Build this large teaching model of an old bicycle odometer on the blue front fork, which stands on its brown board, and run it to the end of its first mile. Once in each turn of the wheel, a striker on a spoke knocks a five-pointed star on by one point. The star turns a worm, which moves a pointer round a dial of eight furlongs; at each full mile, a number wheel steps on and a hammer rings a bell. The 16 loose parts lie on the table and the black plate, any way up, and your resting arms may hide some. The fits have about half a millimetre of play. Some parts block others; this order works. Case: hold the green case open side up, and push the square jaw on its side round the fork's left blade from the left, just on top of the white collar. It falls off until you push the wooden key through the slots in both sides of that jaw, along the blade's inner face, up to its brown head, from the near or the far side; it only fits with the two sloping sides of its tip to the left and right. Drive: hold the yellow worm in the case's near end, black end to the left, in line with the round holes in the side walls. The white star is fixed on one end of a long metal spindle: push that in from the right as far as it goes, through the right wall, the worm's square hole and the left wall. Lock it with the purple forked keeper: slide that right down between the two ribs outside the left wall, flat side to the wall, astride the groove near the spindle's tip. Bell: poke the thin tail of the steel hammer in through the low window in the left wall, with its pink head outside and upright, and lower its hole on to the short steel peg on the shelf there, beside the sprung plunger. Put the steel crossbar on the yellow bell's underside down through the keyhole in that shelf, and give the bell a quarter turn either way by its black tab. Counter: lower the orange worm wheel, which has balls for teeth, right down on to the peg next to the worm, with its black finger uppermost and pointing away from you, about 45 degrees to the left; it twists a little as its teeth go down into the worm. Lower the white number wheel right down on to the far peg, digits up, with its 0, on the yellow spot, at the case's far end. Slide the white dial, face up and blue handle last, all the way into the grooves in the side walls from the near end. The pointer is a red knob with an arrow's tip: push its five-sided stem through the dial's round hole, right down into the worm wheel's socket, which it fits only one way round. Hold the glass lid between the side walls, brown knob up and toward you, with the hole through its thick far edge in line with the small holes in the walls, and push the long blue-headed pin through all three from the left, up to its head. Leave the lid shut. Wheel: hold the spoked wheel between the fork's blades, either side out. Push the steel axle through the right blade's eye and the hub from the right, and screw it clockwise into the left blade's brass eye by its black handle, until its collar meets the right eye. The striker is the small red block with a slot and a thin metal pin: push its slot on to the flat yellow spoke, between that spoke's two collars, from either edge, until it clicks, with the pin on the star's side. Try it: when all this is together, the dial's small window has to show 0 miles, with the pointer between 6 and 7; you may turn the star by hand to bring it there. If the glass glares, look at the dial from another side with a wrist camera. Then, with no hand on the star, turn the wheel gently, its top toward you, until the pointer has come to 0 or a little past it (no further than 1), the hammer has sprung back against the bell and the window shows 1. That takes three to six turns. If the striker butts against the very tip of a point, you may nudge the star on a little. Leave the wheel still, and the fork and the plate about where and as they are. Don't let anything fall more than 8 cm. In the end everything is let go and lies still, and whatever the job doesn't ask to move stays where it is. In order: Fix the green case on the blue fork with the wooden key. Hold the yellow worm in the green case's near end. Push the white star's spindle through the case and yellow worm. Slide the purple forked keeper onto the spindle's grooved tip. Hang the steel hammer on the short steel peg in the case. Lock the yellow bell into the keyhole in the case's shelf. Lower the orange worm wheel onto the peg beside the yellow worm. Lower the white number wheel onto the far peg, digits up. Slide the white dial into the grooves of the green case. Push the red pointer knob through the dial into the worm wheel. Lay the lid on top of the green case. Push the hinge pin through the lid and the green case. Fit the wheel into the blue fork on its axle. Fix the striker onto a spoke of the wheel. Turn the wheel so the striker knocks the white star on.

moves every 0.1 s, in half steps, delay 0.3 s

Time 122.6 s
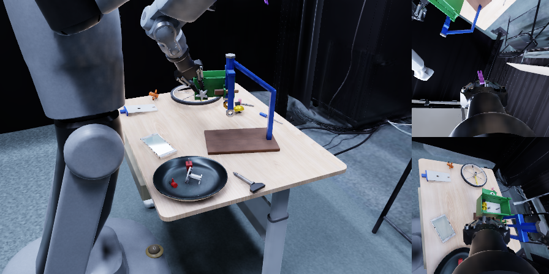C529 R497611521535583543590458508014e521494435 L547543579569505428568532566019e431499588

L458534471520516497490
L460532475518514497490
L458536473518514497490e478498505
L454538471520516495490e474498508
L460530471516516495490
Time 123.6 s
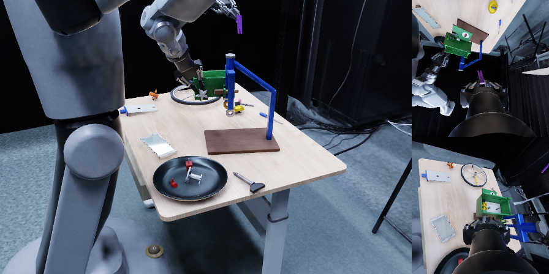C529 R497611521535583543590458508014e521494435 L526562565548532418585505552019e422493589

L460528467516516493490
L460530467516518495490
L454536467518518497490
L456536469518516497490e466504506
L456534465518516495490e459510511
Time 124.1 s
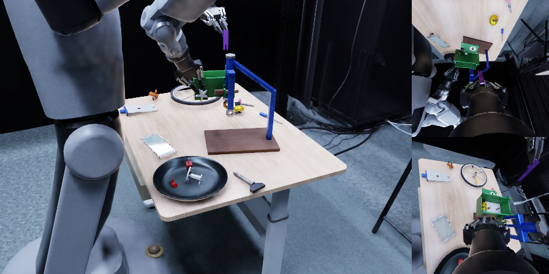C529 R497611521535583543590458508014e521494435 L515573558537545419592494539019e416492590

L460532465516516495490
L460528465514516497490
L477516479508510497490e472514508
L481512481508508497490e469524512
L481514483508508495490
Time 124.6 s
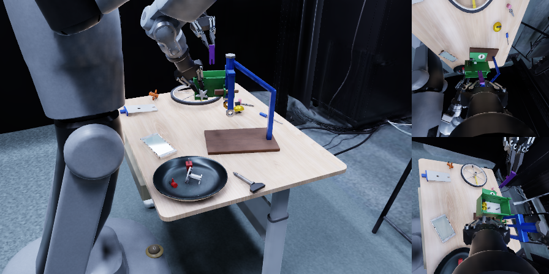C529 R497611521535583543590458508014e521494435 L503584551527559424596486523019e410491590

L481510479506508496490
L485508485506506498490
L487508487504506498490e480518507
L489506489504504498490e479524509
L491506489502504498490
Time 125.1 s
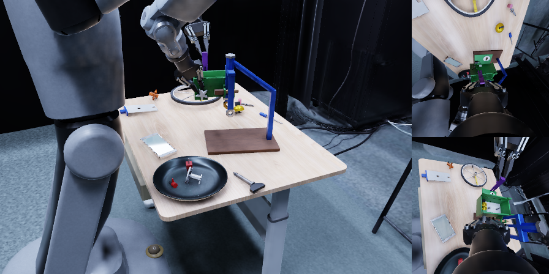C529 R497611521535583543590458508014e521494435 L498588548523564427597483515019e405493591

L493504488502504498490
L491504491504504500490
L491504491e484516505
L498500494e486516505
L498498494
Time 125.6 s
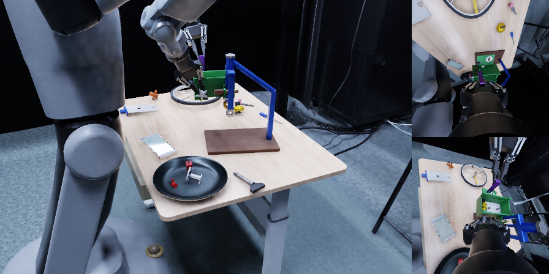C529 R497611521535583543590458508014e521494435 L495591546521567429598481511019e402496592

L500498496
L500498496
L500498496
L500498496
L502498498
L502498498
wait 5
L500500494502504500490
R500500502 L499502490
R500500504 L499502488500506502490
L497506490500506502490
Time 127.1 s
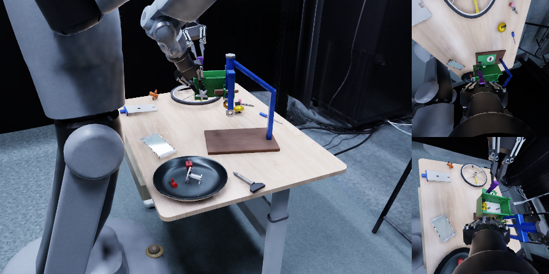C529 R497611521535583543590458508014e521494435 L494591545520568429598481510019e401498593

L499506492500504502490e506512504
L499504492500504502490e502516504
hold
hold
hold
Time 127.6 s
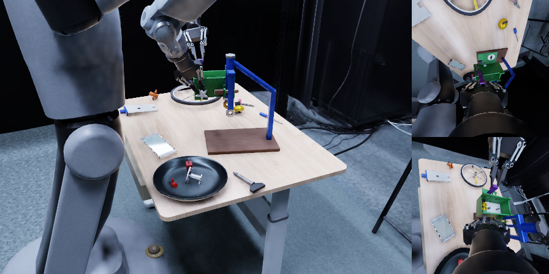C529 R497611521535583543590458508014e521494435 L494592542516568429598483505019e403498593

hold
L500504500
L500510500
L500512500
L500512498
L500512498
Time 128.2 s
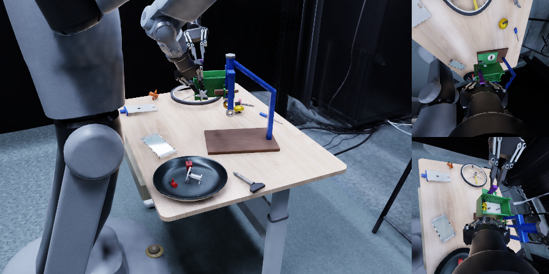C529 R497611521535583543590458508014e521494436 L494593542515569429598483505019e404499593

L500514498e496518504
L500500500
L500500500
L498500500
hold
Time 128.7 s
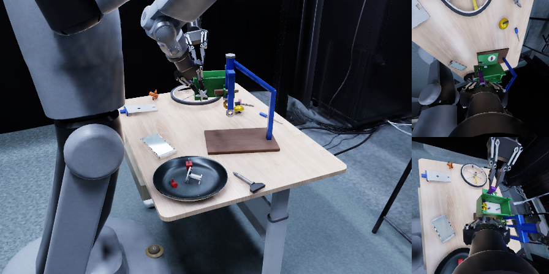C529 R497611521535583543590458508014e521494436 L494595542515569429598483504019e404501594

L500502500
L502502502
L500502500
hold
L500502498
L498502498
Le492514503
L496502500e492516505
hold
L498502502
hold
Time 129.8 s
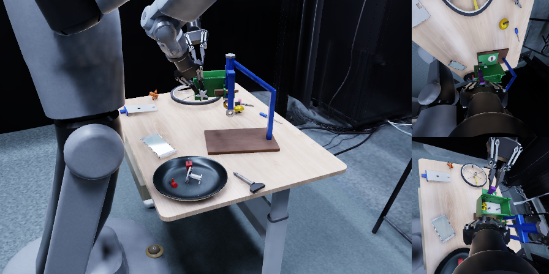C529 R497611521535583543590458508014e521494436 L494595542515568429598483504019e403503594

L500502502
hold
L502502502
L500500500e498512502
Le494514502
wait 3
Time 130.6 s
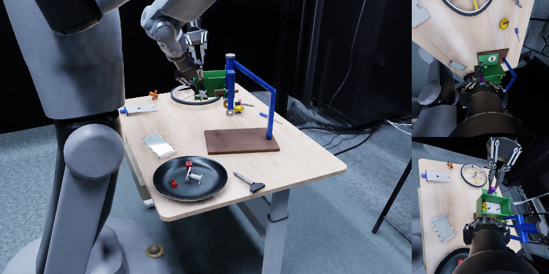C529 R497611521535583543590458508014e521494436 L494595542515569429598483504019e402504594

hold
L498506500
L498510500
L498514500
L500514500
L500514500
L500514500
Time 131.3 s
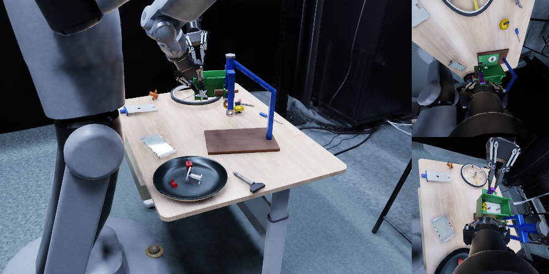C529 R497611521535583543590458508014e521494436 L494596542515569429598483504019e402505595

L500514500
L500514500
L500514500
L500514500e502516502
L500514500e500518502
